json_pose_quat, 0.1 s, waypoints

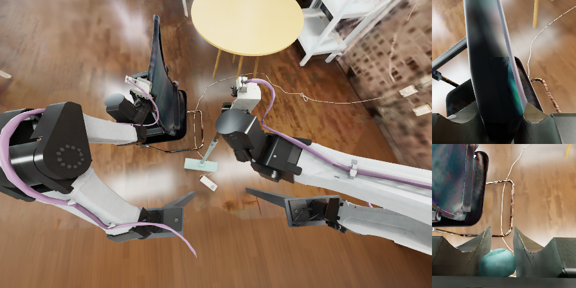R 341 31 1078, 91 13 -40, 6 -98 -19, 23. L 527 341 972, 96 -22 -17, -26 -92 -30, 19. Camera 134 81 1452, 28 -4 -96, -6 -100 2
{"right": {"position": [0.341, 0.031, 1.078], "rotation": [0.096, -0.836, 0.025, -0.540], "gripper": 0.023}, "left": {"position": [0.527, 0.341, 0.972], "rotation": [0.025, -0.737, 0.201, -0.645], "gripper": 0.019}}

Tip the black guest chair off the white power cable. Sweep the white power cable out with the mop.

{"right": {"position": [0.353, 0.050, 1.116], "rotation": [0.136, -0.818, 0.060, -0.556], "gripper": 0.000}, "left": {"position": [0.521, 0.358, 0.962], "rotation": [0.001, -0.760, 0.146, -0.633], "gripper": 0.000}}
